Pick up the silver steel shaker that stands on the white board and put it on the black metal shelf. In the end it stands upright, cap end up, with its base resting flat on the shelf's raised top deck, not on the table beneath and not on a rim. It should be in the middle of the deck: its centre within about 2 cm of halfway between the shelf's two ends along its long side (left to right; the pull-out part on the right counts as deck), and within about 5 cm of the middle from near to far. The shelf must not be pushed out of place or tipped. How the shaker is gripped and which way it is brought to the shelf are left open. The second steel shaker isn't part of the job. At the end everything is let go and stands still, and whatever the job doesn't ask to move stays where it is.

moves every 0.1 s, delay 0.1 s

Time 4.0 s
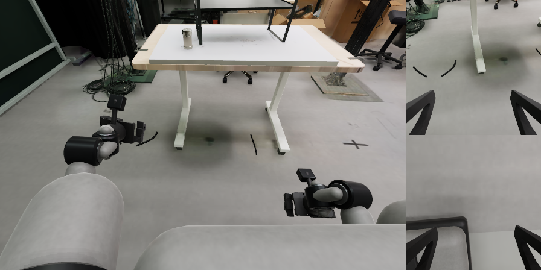C546 R581656314505597526600497494089e575607227 L437609369512549586598506483089e439601247

R503485484496501500500 L500475496
R502486482495501500500 L500472496501502499500
R503483479494501500500 L502470494501503497500e497470493
R503486483494501500500e499471494 L501474496e497470493
R503484484494501499500 L501472497501502499500
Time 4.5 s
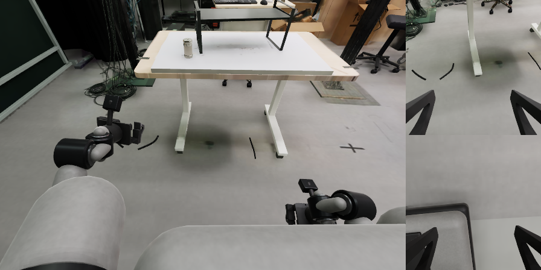C546 R581660305502598520600499492089e575606222 L437606367515548587598504481089e437600244

R503481481494502500500 L501469494500502499500
R503485486496501500500 L500475496
R503485484496501500500 L502472496501502498500
R502484480495501500500 L502470494501503497500
R503486484495501499500 L501476496
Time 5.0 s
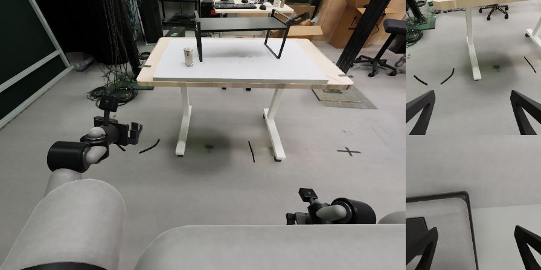C546 R581665298501599513600500491089e574605219 L436604365517546587598504478089e436599241

R502484486496501500500 L502473497e494471495
R503482483495501500500 L501468494500502498500e493469494
R503487487497501500500 L498475496
R503486487496501500500 L501474496
R503485484496501500500 L502472495501502498500
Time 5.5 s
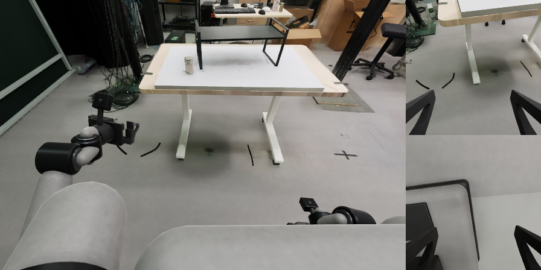C546 R581668291500600508599501489089e573604216 L435601363519544588597503477089e434598239

R503487487496501500500 L501474496
R503487489497501500500 L502477497e494478496
R503488490497501499500 L503480496e493478496
R503489489497500499500 L499478497500501499500
R504491492 L500481498
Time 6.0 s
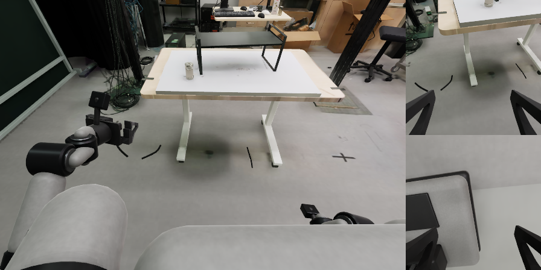C546 R581671286499600504599502488089e573603213 L435597361521543588597502475089e433597238

R504493493498500499500 L502487498
R503494495e501489501 L502488498e496485497
R503494496498501500500 L502488499
R503495496 L500491499
R503495496 L501492498
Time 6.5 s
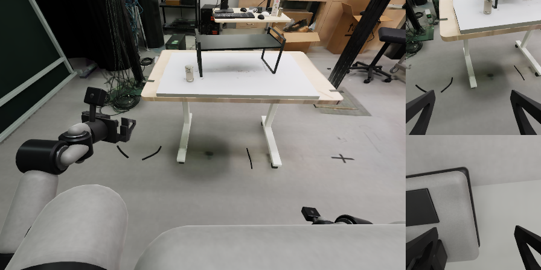C546 R581671284498600502599502488089e573603212 L435594360522542588597501475089e431595237

R503495497 L501492498501501499500
R503496497 L501493499e495491498
R503498498 L502497500e495491498
R503498498
R503499498
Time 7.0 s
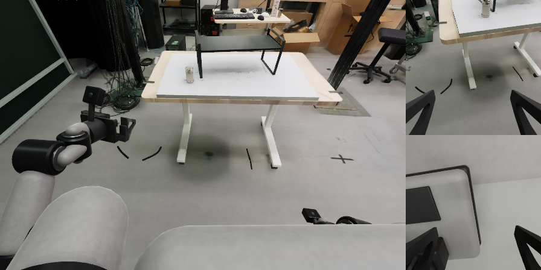C546 R581671283498600502599503487089e573602212 L435593360523542588596501474089e430594236

R504500499
R504500500
R503500499
R502499500
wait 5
B505501497
B510502494
B514503493
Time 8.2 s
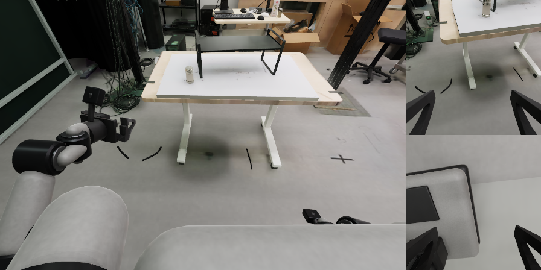C546 R582672283498600501599502487089e573602212 L435593360523542588597501474089e430594237

B518504492
B519504491
B519504491
B519504491
B519504492
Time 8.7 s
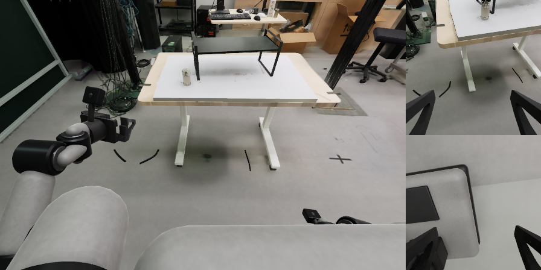C546 R582672283499600501599502487089e573602212 L435593360523542588597501474089e430594236

B519504492
B519504492
B519504491
B519504491
B519504491
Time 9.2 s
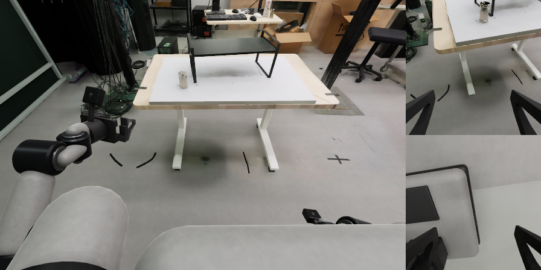C546 R582672283499600501599502487089e573602212 L435593360523542588597501474089e430594236

B519504492
B519504492
B518504492
B518504491
B518504491
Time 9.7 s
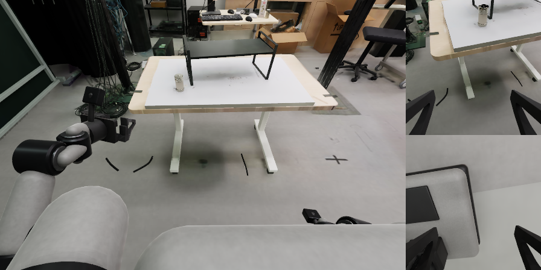C546 R582672283499600501599502487089e573602212 L435593360523542588597501474089e430594236

B519504491
B519504491
B519504492
B519504492
B519505492
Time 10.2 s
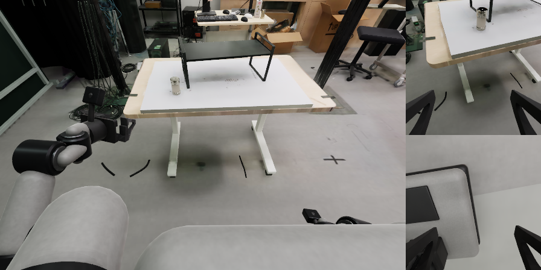C546 R582672283499600501599502487089e573602212 L435593360523542588597501474089e430594236

B519505491
B519505491
B519504491
B519504491
B519504492
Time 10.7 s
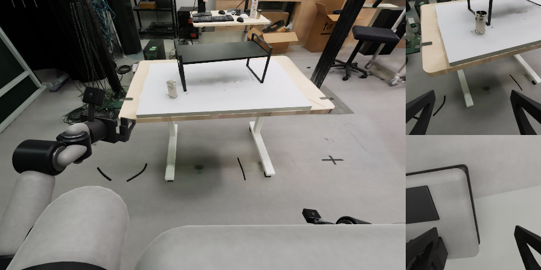C546 R582672283499600501599502487089e573602212 L435593360523542588597501474089e430594236

B519504492
B519504492
B519504491
B518504491
B518504491
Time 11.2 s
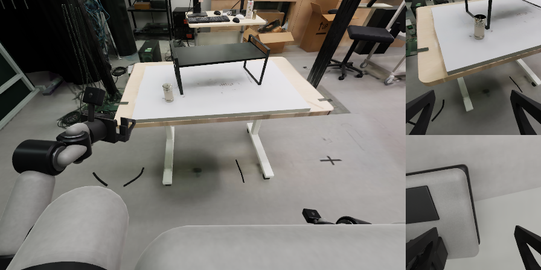C546 R582672283499600501599502487089e573602212 L435593360523542588597501474089e430594236

B518504491
B519504491
B519504491
B519505492
B519505492
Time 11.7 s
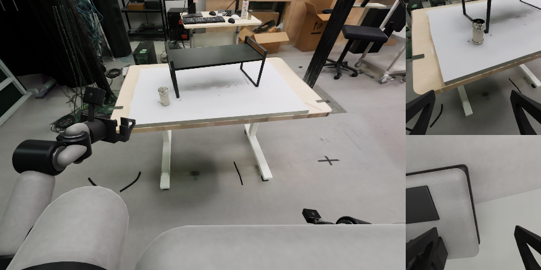C546 R582672283499600501599502487089e573602212 L435593360523542588597501474089e430594236

B519505492
B519504491
B519504491
B519504491
B519504491
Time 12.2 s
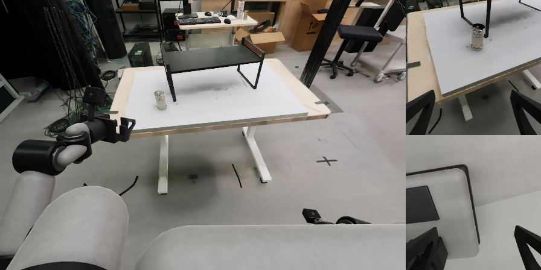C546 R582672283499600501599502487089e573602212 L435593360523542588597501474089e430594236

B518504492
B518504492
B518504492
B519504491
B519504491
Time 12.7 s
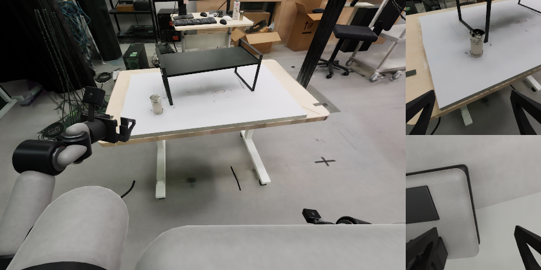C546 R582672283499600501599502487089e573602212 L435593360523542588597501474089e430594236

B519504491
B519504491
B519503492
B519503492
B519503492
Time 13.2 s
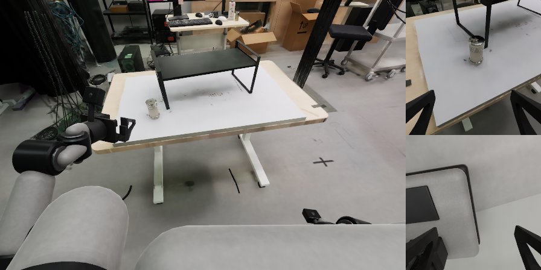C546 R582672283499600501599502487089e573602212 L435593360523542588597501474089e430594236

B519503491
B519503491
B519503491
B519503491
B519502492
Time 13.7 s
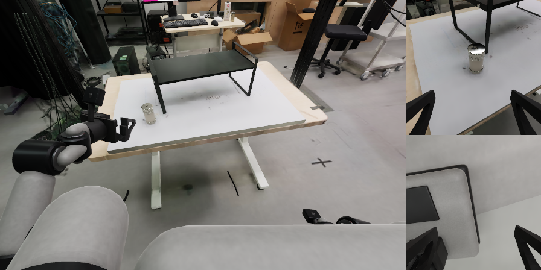C546 R582672283499600501599502487089e573602212 L435593360523542588597501474089e430594236

B519502492
B519502492
B519503491
B519503491
B519503491
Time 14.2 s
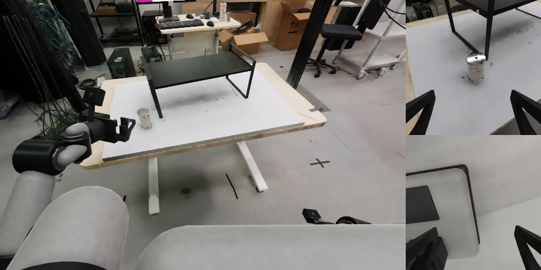C546 R582672283499600501599502487089e573602212 L435593360523542588597501474089e430594236

B519503491
B519502492
B519502492
B519502492
B519503491
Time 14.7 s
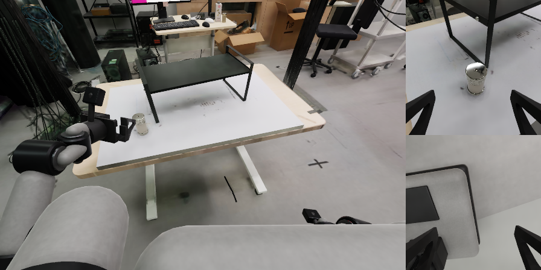C546 R582672283499600501599502487089e573602212 L435593360523542588597501474089e430594236

B515502494
B510501496
B505500498
hold
hold
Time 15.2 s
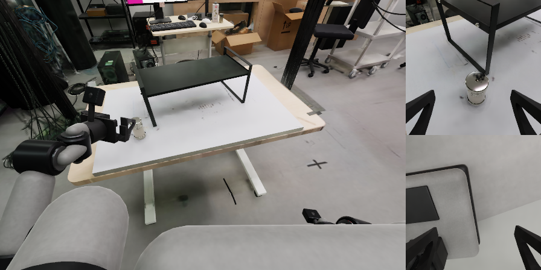C546 R582672283499600501599502487089e573602212 L435593360523542588597501474089e430594237

hold
L503512505
L506526511
L502520508
L500517510
L503522515500500502500e494495509
L503522512e494495508
